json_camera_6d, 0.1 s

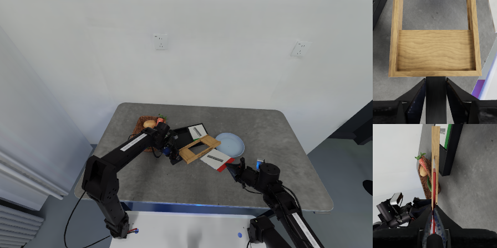R 186 188 687, -61 -26 75, 19 86 46, 3. L -40 174 794, 59 55 59, 53 30 -80, 26. Camera 851, 3 -67 -74
{"right": {"position": [0.186, 0.188, 0.687], "rotation": [0.767, -0.429, 0.478, 0.195, 0.865, 0.463], "gripper": 0.003}, "left": {"position": [-0.040, 0.174, 0.794], "rotation": [0.617, -0.779, 0.116, 0.527, 0.299, -0.796], "gripper": 0.026}}

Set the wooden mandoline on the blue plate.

{"right": {"position": [0.186, 0.190, 0.689], "rotation": [0.767, -0.425, 0.480, 0.193, 0.867, 0.459], "gripper": 0.000}, "left": {"position": [-0.040, 0.174, 0.794], "rotation": [0.616, -0.779, 0.116, 0.527, 0.298, -0.796], "gripper": 0.000}}
